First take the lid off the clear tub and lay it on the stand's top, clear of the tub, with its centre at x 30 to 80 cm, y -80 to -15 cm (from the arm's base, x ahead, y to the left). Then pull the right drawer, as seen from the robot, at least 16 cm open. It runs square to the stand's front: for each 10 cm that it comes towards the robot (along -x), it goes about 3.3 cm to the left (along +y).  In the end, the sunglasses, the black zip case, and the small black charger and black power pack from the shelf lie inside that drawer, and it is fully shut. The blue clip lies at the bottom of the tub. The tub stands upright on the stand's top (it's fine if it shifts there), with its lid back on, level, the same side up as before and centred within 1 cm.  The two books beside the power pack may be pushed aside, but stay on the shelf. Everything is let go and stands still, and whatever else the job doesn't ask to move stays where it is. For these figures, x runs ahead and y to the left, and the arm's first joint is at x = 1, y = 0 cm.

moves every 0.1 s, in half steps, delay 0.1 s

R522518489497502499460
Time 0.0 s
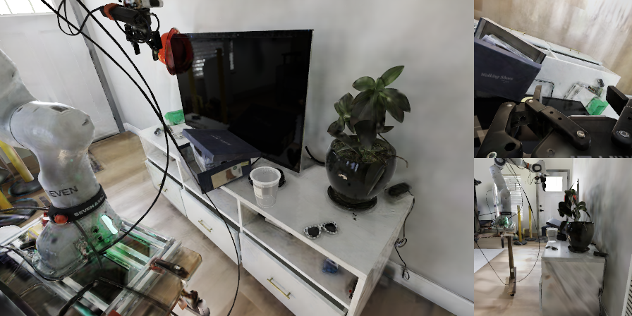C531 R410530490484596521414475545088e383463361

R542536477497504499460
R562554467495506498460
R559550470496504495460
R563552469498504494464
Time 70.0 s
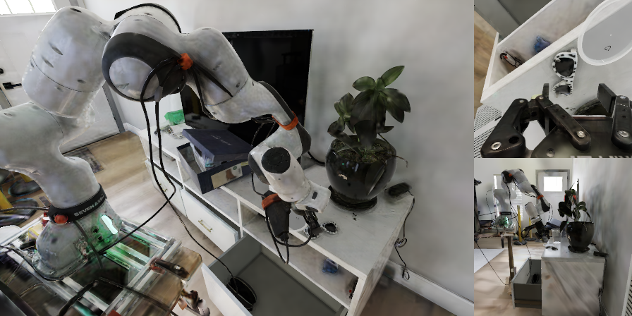C531 R551651384538589526482480596069e460510360

R496494501
R496494501
R494496502
R494498502
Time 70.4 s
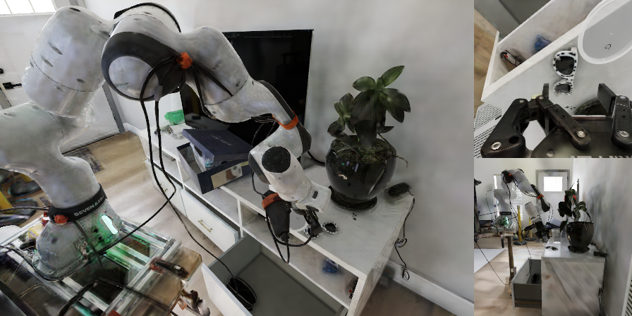C531 R552650384538589526482480596069e460510360

R493500503
R492500501
R492500501
R494500500
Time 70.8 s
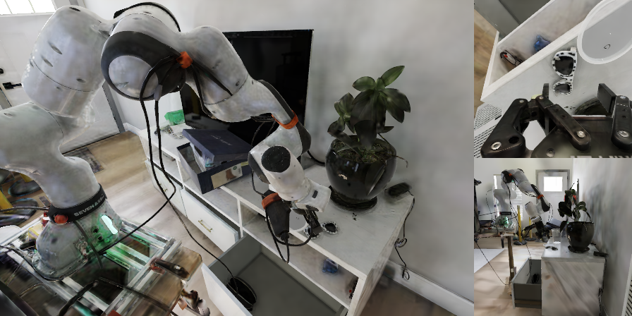C531 R551651385538589526482480596069e460509360

hold
hold
hold
hold
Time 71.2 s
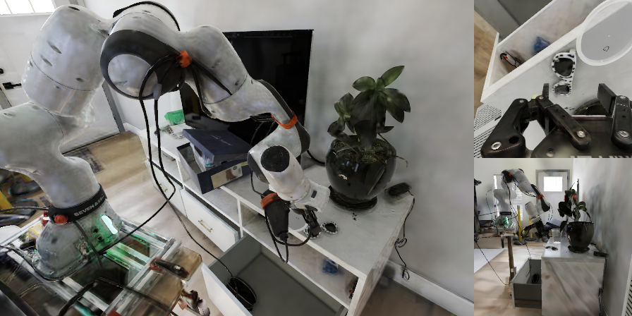C531 R550650385538589526482480596069e460510360

R508524499
R513544499
R514548499502502499500
R522558500
R530560499
R534556499
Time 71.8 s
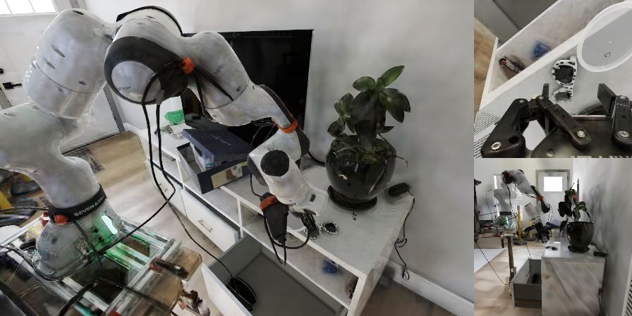C531 R549655385536589526483478596069e461512360

R534552499
R532542498498500494500
R530538499498500494500
R530534501495498493500
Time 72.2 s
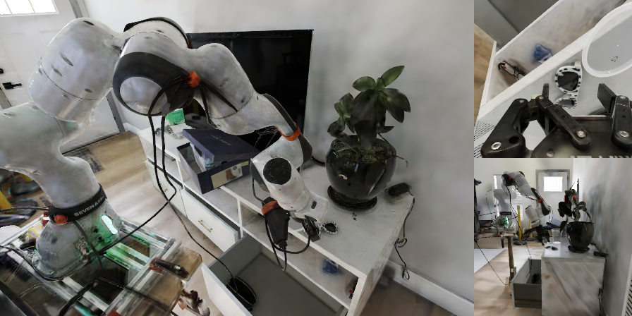C531 R550660385536589527485477596069e463517359

R530534501495498493500
R529536502495498493500
R529538502495498493500
R526534500495498493500
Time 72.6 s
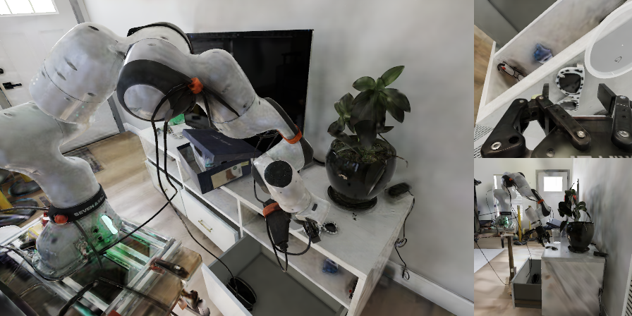C531 R551662385537589527485477596069e463519359

R525530499496498495500
R523524499496496495500
R523520498496496495500
R523520498496496495500
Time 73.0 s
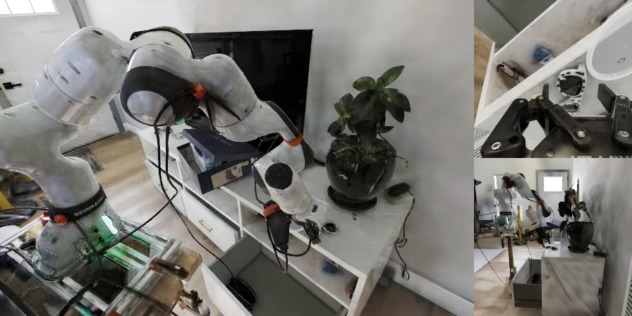C531 R552663386537589527485477596069e464521359

R521520498496496495500
R516520498496496495500
R513516499
R506510500
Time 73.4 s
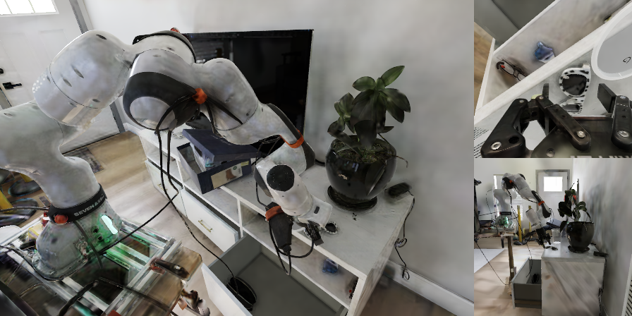C531 R554665385538589526483479596069e465523359

R505502502
R503496501
R500492500
R497494499
